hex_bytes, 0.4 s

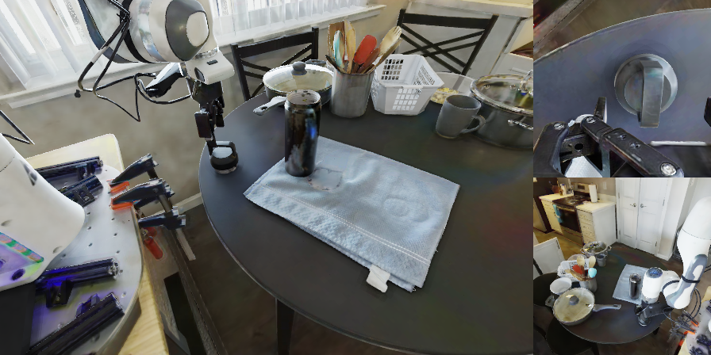R -151 377 560, -1 100 0, 10 0 100, 88. Camera 482, -4 69 73, 100 5 0

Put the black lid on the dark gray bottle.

7FE800807800800800000
